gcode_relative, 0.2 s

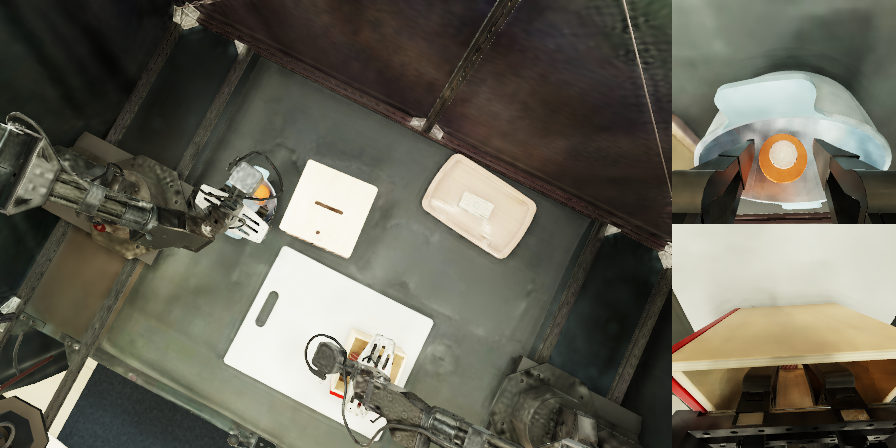R -70 -112 26, 0 1 -100, 100 6 0, 23. L 120 258 29, 47 -5 -88, 10 100 0, 48. Camera 76 38 982, 9 4 -100, 46 -89 0

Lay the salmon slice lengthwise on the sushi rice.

T1 G91 G1 X-0.5 Y-0.5 Z18.9 A-0.5 B0.0 C-0.1 S0.0
T2 G91 G1 X-0.7 Y0.8 Z15.8 A0.0 B0.0 C0.0 S47.2
